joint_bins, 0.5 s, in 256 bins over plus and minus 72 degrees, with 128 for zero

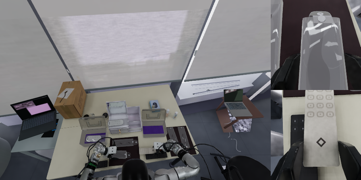R joints -34 -85 58 -10 41 -5 51, 203 -151 52, 2 67 -74, 100 -4 -1, 44. L joints -11 61 -15 -6 -16 2 -77, 198 129 32, -7 -74 -67, -100 9 1, 56. Camera -46 6 1071, 65 -4 -76, -7 -100 0

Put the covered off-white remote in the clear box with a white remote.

122 137 130 86 137 174 89 87 123 130 118 143 125 113 129 123
